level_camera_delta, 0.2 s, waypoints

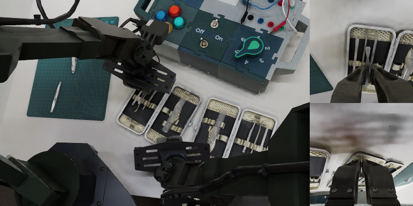R -102 696 121, -24 86 44, -97 -22 -8, 0. L -147 657 242, -7 100 -3, 91 5 -42, 5. Camera 712, -18 94 29, 98 18 0

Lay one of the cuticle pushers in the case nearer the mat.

R506507499500500498500 L514510494498506501496
